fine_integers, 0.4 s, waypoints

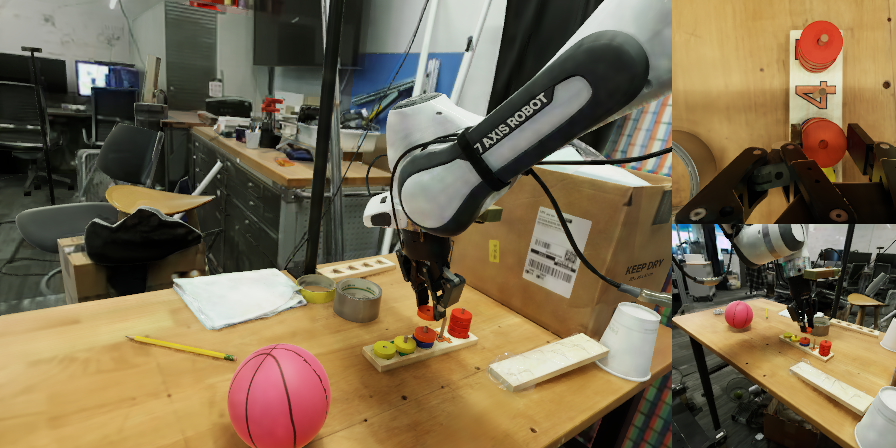R 573 -76 80, 1 -32 -95, -100 3 -2, 35. Camera 143 413 406, 80 -52 -30, -52 -85 10
57333,-7583,8040,20184,-20825,3550,3474

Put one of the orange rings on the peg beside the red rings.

57046,-10834,8814,20403,-20642,3266,2520
